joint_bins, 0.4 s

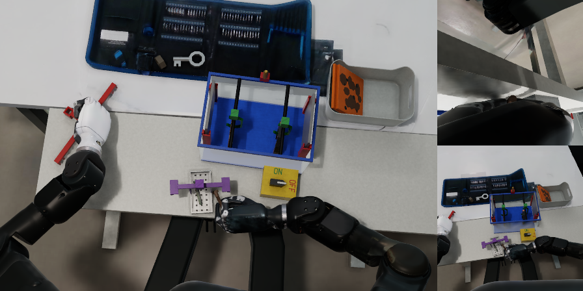R joints -49 -29 83 11 -109 2 -40, 336 46 6, 40 62 -68, -79 61 10, 8, tips -33 93 166, -35 128 176, -33 94 115, -52 95 112, -70 99 108. L joints -24 50 -35 -7 93 4 -45, 463 408 34, 25 65 -72, 93 -37 -1, 16, tips 4 93 163, 5 135 175, 14 99 111, 32 102 111, 50 107 111. Camera 145 10 1279, 25 5 -97, 20 -98 0

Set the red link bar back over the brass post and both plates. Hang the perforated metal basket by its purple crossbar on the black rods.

124 115 126 94 132 118 149 0 128 128 128 128 128 128 128 128 128 128 128 128 128 128 128 120 141 132 106 117 115 124 0 128 128 128 128 128 128 128 128 128 128 128 128 128 128 128
